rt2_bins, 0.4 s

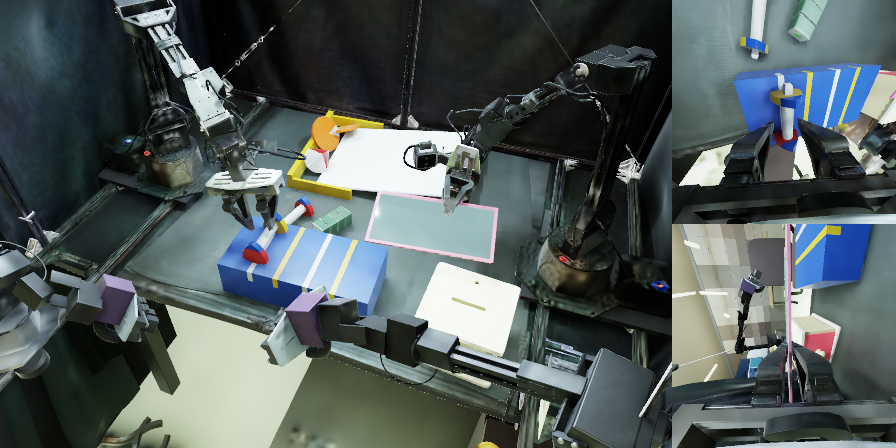R -59 -211 161, -97 12 -19, 19 0 -98, 3. L -193 120 129, -1 -29 -96, 4 -96 29, 36. Camera -799 -279 800, 68 27 -68, 37 -93 0

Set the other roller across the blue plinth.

0 128 128 128 128 128 128 255 186 134 137 159 126 97 107
